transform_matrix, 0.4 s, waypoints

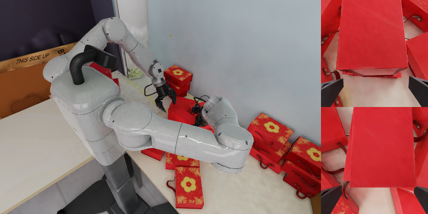R 410 -231 186, 14 38 -91, 99 -10 11, 89. L 437 -14 175, 2 -47 -88, -99 12 -8, 88. Camera -213 -501 980, 54 47 -70, 65 -76 0
right matrix: 0.051 0.988 0.142 0.410 0.919 -0.102 0.380 -0.231 0.390 0.111 -0.914 0.186; gripper: 0.089
left matrix: -0.143 -0.990 0.016 0.437 -0.877 0.119 -0.466 -0.014 0.460 -0.080 -0.884 0.175; gripper: 0.088

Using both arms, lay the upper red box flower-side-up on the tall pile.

right matrix: 0.102 0.994 0.043 0.417 0.920 -0.111 0.375 -0.236 0.378 0.001 -0.926 0.189
left matrix: -0.097 -0.994 -0.052 0.440 -0.877 0.110 -0.467 -0.012 0.470 0.000 -0.882 0.173; gripper: 0.090
